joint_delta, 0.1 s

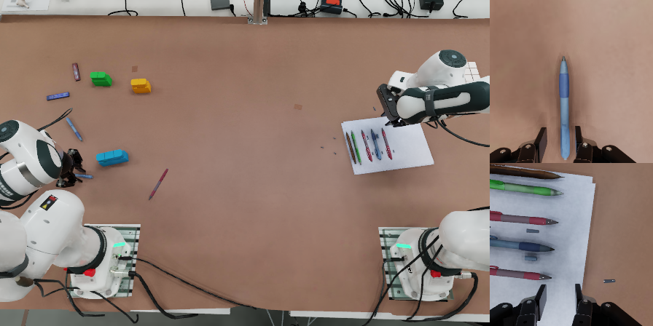R joints -15 13 19 -143 -7 157 -95, 469 -480 52, 0 3 -100, 97 24 1, 38. L joints 63 -4 -42 -174 -11 169 -51, 252 645 25, -4 0 -100, 99 -12 -4, 36. Camera -38 56 1038, 32 0 -95, 0 -100 0

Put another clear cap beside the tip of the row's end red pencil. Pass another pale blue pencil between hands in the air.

R526560478595452456525501 L511529500498544527465501
